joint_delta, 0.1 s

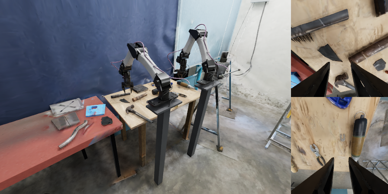R joints -18 128 65 -28 0 -21, 329 -346 120, -1 0 -100, 5 -100 0, 33. L joints -2 153 105 -43 0 26, 462 226 81, -1 0 -100, -47 -88 0, 48. Camera -487 746 646, 69 -52 -50, -60 -80 0

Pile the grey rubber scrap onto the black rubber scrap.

R500500500500500500501 L535531551477502394501
